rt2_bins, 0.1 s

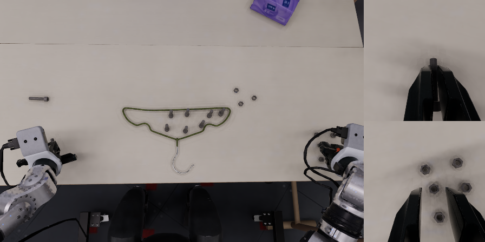R 325 -364 44, 58 -3 -82, -7 -100 -1, 25. L 220 325 41, 59 31 -74, 45 -89 -2, 7. Camera 151 24 719, 26 -1 -97, 15 -99 5

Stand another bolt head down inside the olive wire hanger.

0 128 128 128 128 128 128 178 125 129 128 128 128 114 255
